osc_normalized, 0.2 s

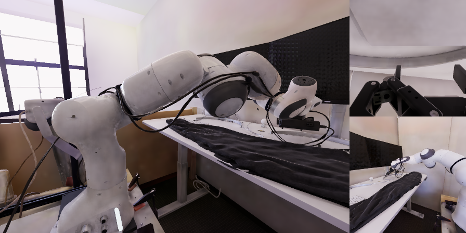R 901 -155 48, 66 26 -70, -36 93 0, 75. Camera -40 -444 242, 53 83 -17, 84 -54 0

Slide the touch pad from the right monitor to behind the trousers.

[0.006, -0.008, -0.073, 0.007, -0.005, 0.003, -0.70]
